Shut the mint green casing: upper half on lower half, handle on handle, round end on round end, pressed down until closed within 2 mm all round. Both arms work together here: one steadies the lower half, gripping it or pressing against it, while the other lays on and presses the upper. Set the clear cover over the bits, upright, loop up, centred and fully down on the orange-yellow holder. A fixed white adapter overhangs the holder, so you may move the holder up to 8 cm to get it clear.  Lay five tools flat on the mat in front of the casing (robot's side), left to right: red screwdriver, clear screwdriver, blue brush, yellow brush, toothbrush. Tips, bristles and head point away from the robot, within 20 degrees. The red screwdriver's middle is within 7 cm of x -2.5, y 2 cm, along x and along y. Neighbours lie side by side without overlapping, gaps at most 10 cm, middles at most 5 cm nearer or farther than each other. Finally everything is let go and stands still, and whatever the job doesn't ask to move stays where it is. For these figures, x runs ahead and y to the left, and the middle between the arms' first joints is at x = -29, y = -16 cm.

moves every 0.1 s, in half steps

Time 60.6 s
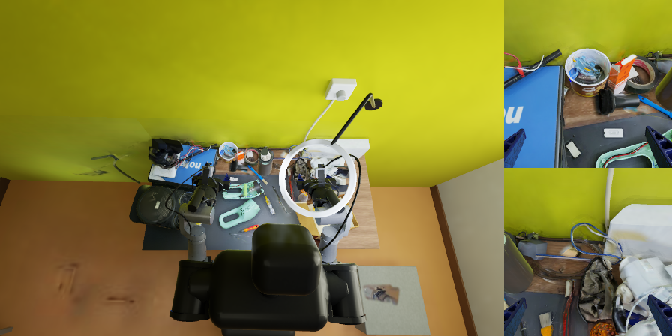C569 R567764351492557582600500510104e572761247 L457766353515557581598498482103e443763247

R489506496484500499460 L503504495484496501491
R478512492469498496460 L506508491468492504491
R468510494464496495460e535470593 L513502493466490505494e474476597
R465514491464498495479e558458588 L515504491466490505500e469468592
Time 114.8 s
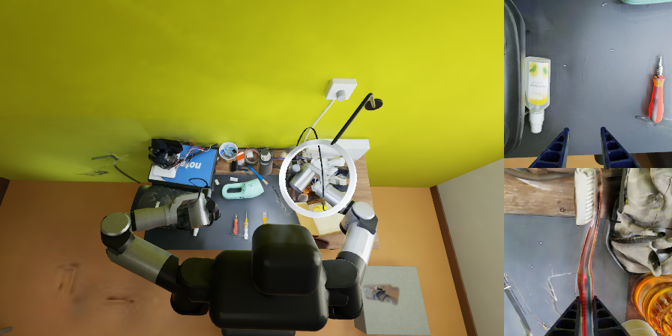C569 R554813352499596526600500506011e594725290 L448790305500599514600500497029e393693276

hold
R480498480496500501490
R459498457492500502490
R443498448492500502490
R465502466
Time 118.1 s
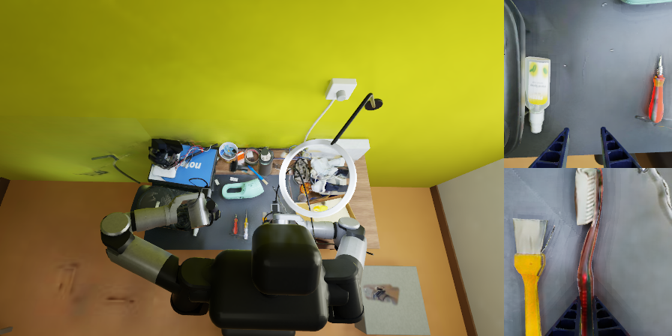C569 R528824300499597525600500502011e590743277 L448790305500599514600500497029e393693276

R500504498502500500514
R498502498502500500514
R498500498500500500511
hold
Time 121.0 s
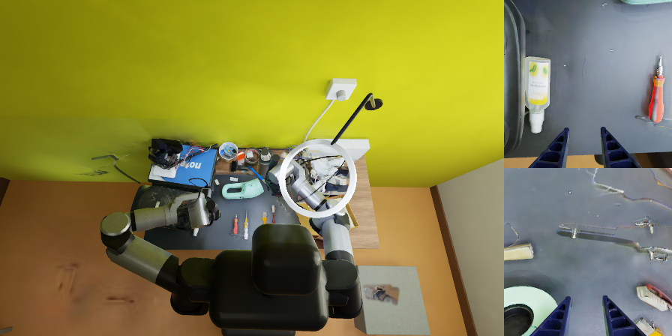C569 R524814342494600498557502418029e570732294 L448790305500599514600500497029e393693276

R498500521498538513500
R500502512501538514500
R500502512501536514500
R498502513501534514500
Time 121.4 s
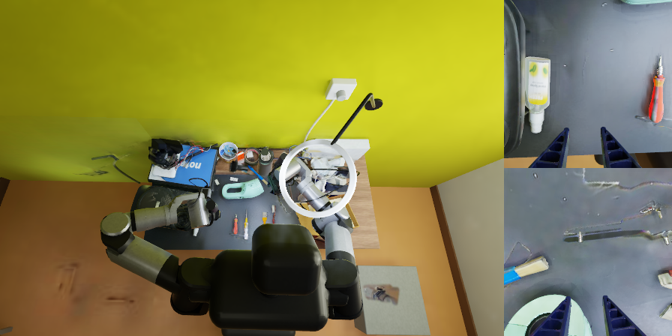C569 R523814345484599501532506406029e574735292 L448790305500599514600500497029e393693276

R499502515501536514500
R501502514500536512500
R501502514500536512500
R501502514503536514500
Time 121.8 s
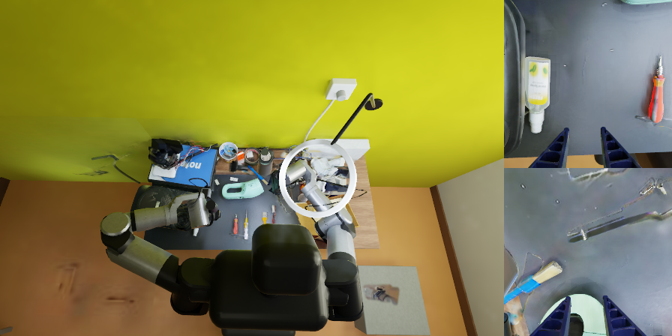C569 R522814348475597507505508400029e577738288 L448790305500599514600500497029e393693276

R501502514503536514500
R500502512501536514500
R499502515501536514500
R501502514500536512500
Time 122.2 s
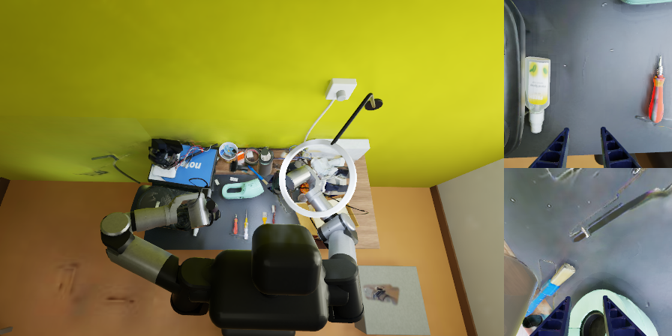C569 R522814351468594515478508403029e581743283 L448790305500599514600500497029e393693276

R501502514500534512500
R498502513503534514500
R496502513503536514500
R496500511500532512500
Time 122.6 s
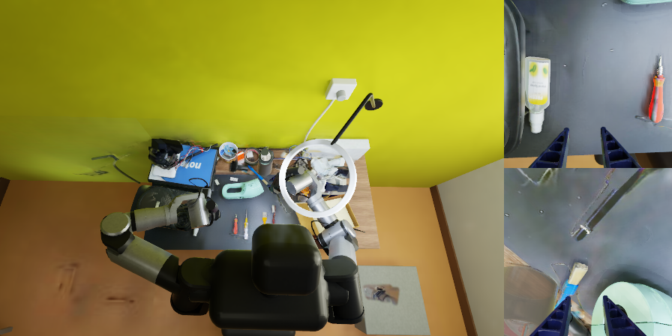C569 R522814354465590524453505412029e582747277 L448790305500599514600500497029e393693276

R496500511500530512500
R498500509502522510500e491520477
R497502507502522510500
R498500511500528510500
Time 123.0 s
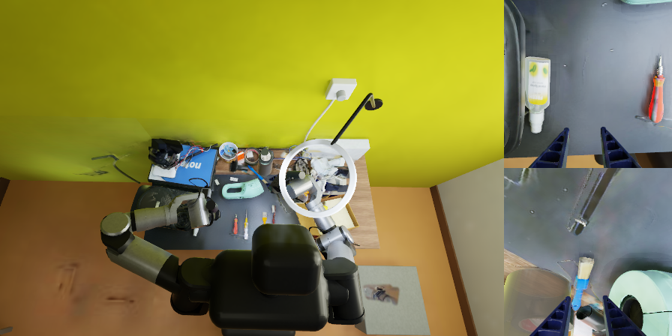C569 R521814356463588531437502422029e580750273 L448790305500599514600500497029e393693276

R497502507500522508500
R497500505501510504500
hold
hold
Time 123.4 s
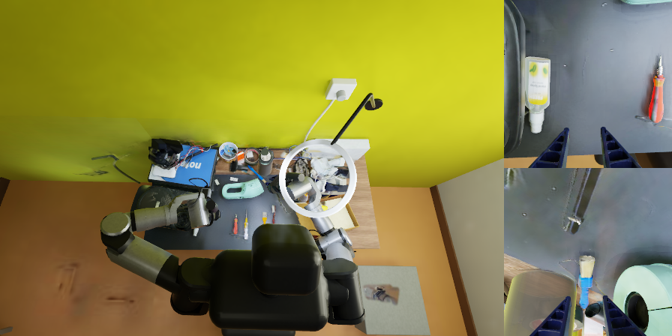C569 R521814356463587534432500427029e579752271 L448790305500599514600500497029e393693276

hold
R493528505500502500500
R486556511500506500500
R491552504
R496526501
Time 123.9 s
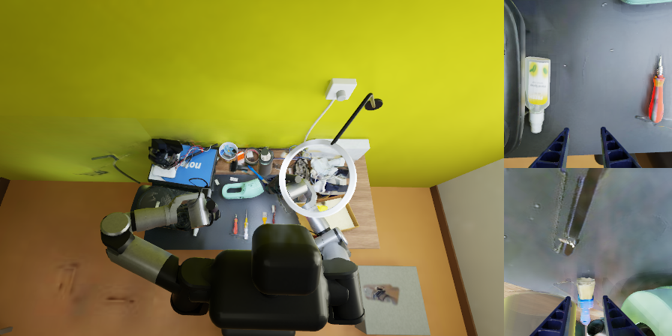C569 R519822358464587535430500429029e575752272 L448790305500599514600500497029e393693276

R498512502
R496510503e508492509
R498512500e510492510
R504508501500500498471
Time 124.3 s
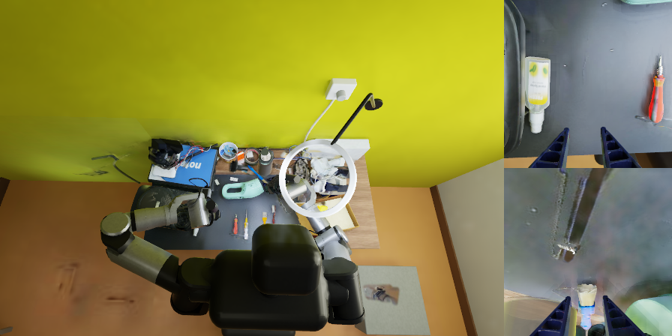C569 R518824359464586535430500429023e576751273 L448790305500599514600500497029e393693276

R502504498500500500471
R502500500500500500484
R502502500500500500488
R502502500500500500488
R502502500500500498488
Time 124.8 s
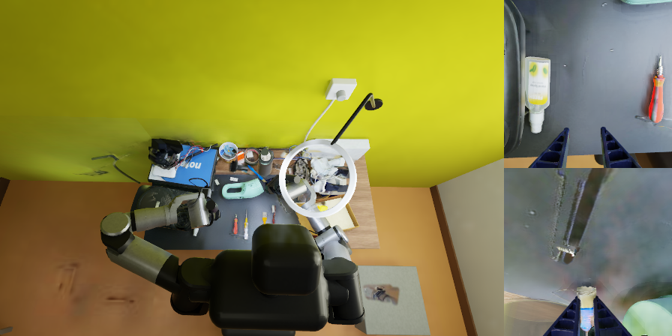C569 R518824359464586535429500429013e577751273 L448790305500599514600500497029e393693276

R510482490
R518462480
R513438483
R502420487
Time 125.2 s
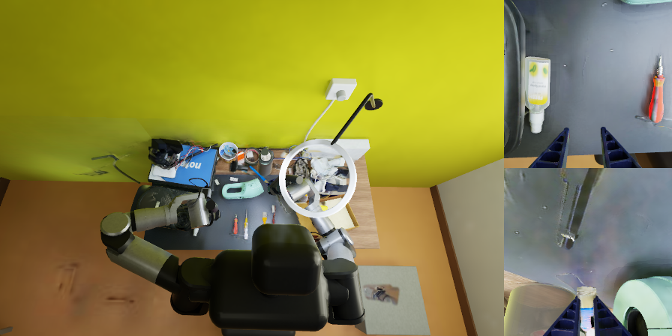C569 R521815355465587534429499429013e581752271 L448790305500599514600500497029e393693276

R497446496
R500482502
hold
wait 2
R493468504500484500490
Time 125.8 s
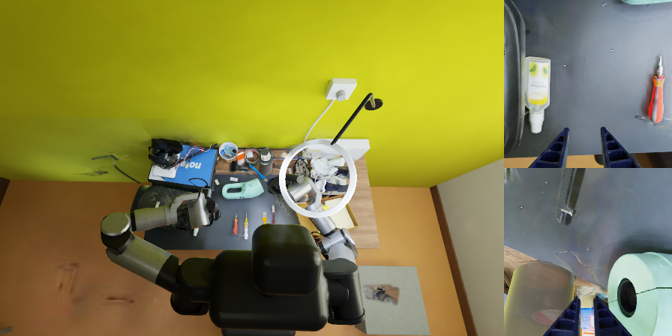C569 R520810354464587534432500427013e583750272 L448790305500599514600500497029e393693276

R485434507500466500490
R485424509502462500490
R489440498500464498490
R492460489499464494490
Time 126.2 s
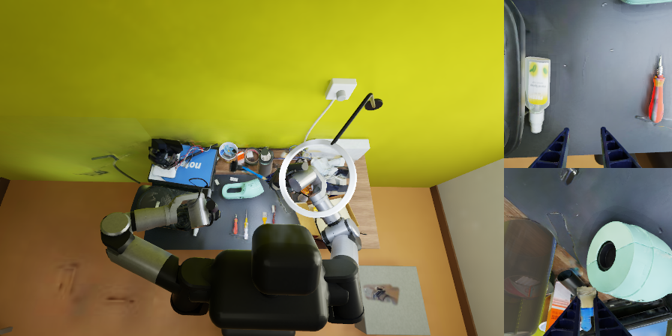C569 R517797354457587522454500411013e585743280 L448790305500599514600500497029e393693276

R496470491500462490490
R496480482500462490490
R498484480498464490490e485480525
R499490474498464490490e484482524
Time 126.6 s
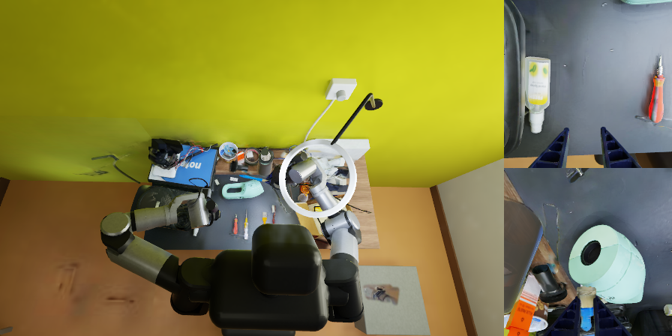C569 R517793350459591510481502402013e583738287 L448790305500599514600500497029e393693276

R495488473498464492490
R498494468498462490490
R498496468498462490490
R493498465498462490490
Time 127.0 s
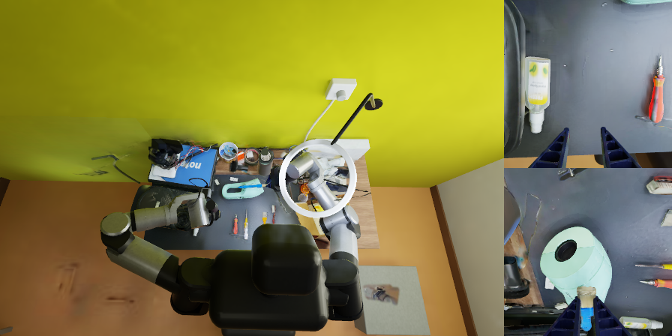C569 R517792343464593498508502400013e581734291 L448790305500599514600500497029e393693276

R488500462498462490490
R489502464500462492490
R490504469505464493490
R488506472507464493490
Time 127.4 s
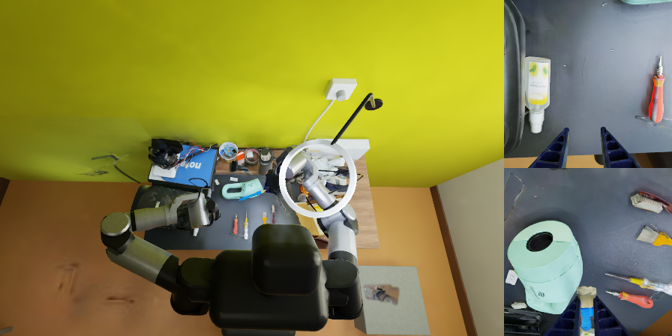C569 R515792336471595491535502406013e578731293 L448790305500599514600500497029e393693276

R486504472507462495490
R489504474509460494490
R488506472509462492490e496484511
R486508470509462492490e494482511
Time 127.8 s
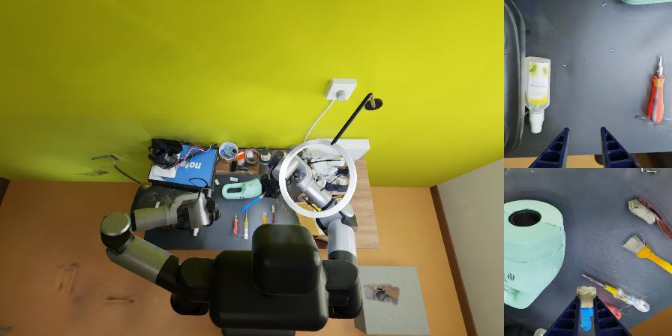C569 R513794331478597490560505420013e576730295 L448790305500599514600500497029e393693276

R489508474509460494490
R486508472507462495490
R484508469507462493490
R484510471509462492490
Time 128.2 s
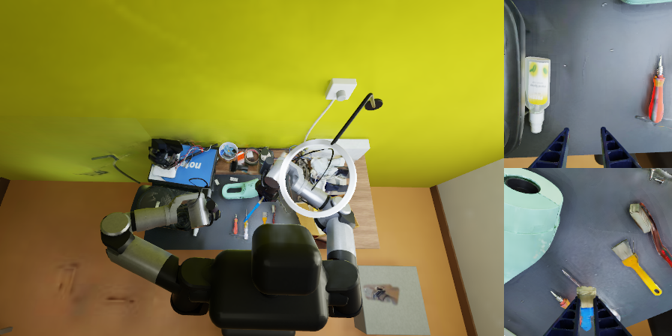C569 R511795325486599490580506440013e573728296 L448790305500599514600500497029e393693276

R484510471509462494490
R486510468509460494490e490486510
R486510468509460494490e488482513
R486510472509462492490
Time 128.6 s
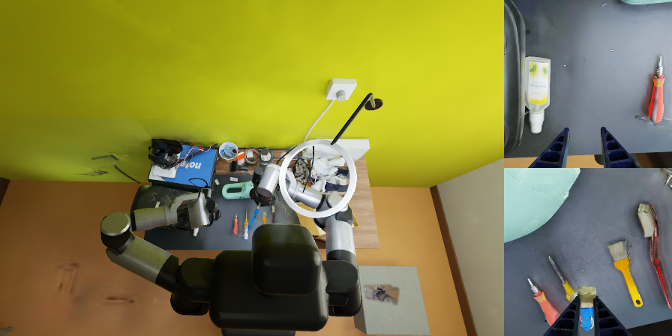C569 R508797319492600494593505464013e571727298 L448790305500599514600500497029e393693276

R486510470509462492490
R484510469509460494490
R486510468509460494490
R486520472507466495490e481488508
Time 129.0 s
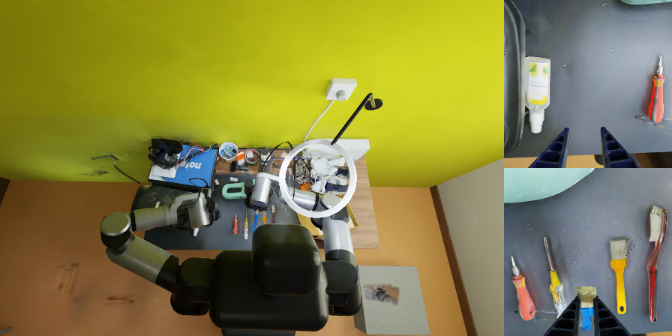C569 R505800313498600498600502491013e567727298 L448790305500599514600500497029e393693276

R487530476505472495490e481490506
R495548493503484495490
R497562507
R503564514
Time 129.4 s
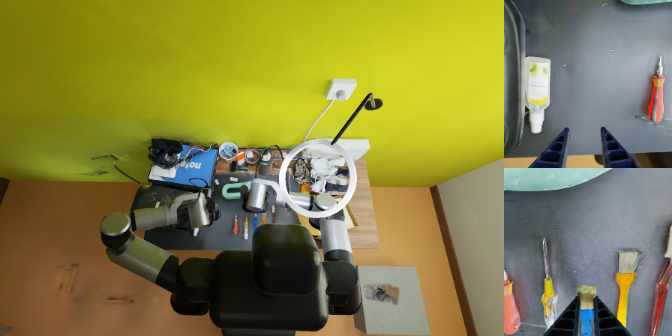C569 R504810313500600501600500501013e564727298 L448790305500599514600500497029e393693276

R500556512
R500540510
R501532506
R501528504
